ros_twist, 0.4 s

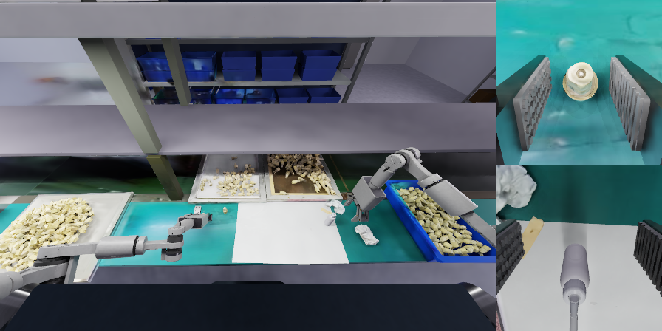R 429 -462 121, -1 -1 -100, -100 -1 1, 68. L 460 223 30, 57 -1 -82, -2 -100 0, 37. Base. Camera 59 1 818, 69 0 -73, 0 -100 0

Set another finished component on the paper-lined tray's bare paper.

right_twist: {linear: {x: 0.000, y: 0.000, z: 0.000}, angular: {x: 0.00, y: 0.00, z: 0.00}}
right_gripper: {position: 0.070}
left_twist: {linear: {x: -0.001, y: 0.000, z: -0.001}, angular: {x: 0.00, y: 0.00, z: 0.00}}
left_gripper: {position: 0.014}
cmd_vel: {linear: {x: 0.000, y: 0.000}, angular: {z: 0.000}}
